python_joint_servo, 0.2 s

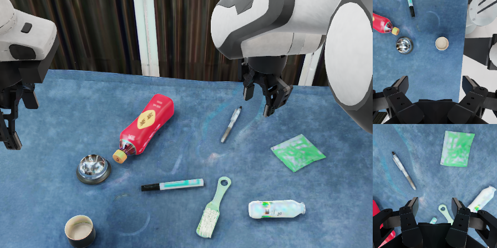R joints 8 9 2 -124 1 133 15, 546 -147 187, 0 2 -100, -76 -65 -1, 54. L joints 1 -40 1 -153 0 112 45, 330 260 314, -1 0 -100, -100 -3 1, 85. Camera -114 -40 815, 68 5 -73, 7 -100 0
right.servo_j([0.146, 0.165, 0.039, -2.165, 0.013, 2.327, 0.255])
right.gripper.move(0.054)
left.servo_j([0.014, -0.703, 0.013, -2.668, 0.008, 1.955, 0.779])
left.gripper.move(0.085)

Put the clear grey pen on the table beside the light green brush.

right.servo_j([0.150, 0.325, 0.052, -2.016, -0.014, 2.337, 0.165])
right.gripper.move(0.051)
